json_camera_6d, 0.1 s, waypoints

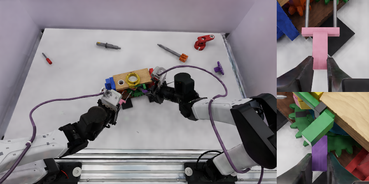R 43 1 725, -81 -24 53, 49 -78 40, 15. L -91 61 672, 42 -53 73, 88 44 -19, 15. Camera 704, 3 -46 -89
{"right": {"position": [0.043, 0.001, 0.725], "rotation": [-0.318, -0.585, -0.746, 0.489, -0.775, 0.400], "gripper": 0.015}, "left": {"position": [-0.091, 0.061, 0.672], "rotation": [0.225, -0.724, -0.653, 0.877, 0.442, -0.188], "gripper": 0.015}}

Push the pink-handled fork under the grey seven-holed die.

{"right": {"position": [0.043, 0.001, 0.724], "rotation": [-0.361, -0.515, -0.778, 0.481, -0.817, 0.318], "gripper": 0.000}, "left": {"position": [-0.091, 0.062, 0.671], "rotation": [0.220, -0.724, -0.654, 0.878, 0.440, -0.191], "gripper": 0.000}}
